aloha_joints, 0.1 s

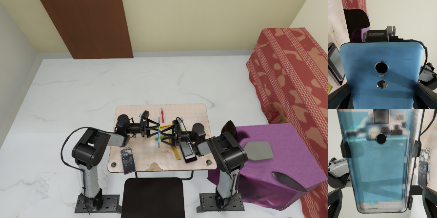R joints 22 111 37 74 -67 90, 295 -25 160, 2 100 0, 1 0 -100, 98. L joints -21 118 51 66 69 -88, 344 6 160, -1 -100 -1, -1 -1 100, 72. Camera -81 -35 983, 55 1 -83, -1 -100 -1
[-0.375, 2.062, 0.898, 1.148, 1.206, -1.544, 0.73, 0.381, 1.933, 0.645, 1.290, -1.173, 1.568, 0.99]

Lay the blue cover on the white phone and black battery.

[-0.324, 1.940, 0.862, 0.800, 1.233, -1.309, 0.63, 0.236, 1.837, 0.636, 1.017, -1.263, 1.278, 1.00]
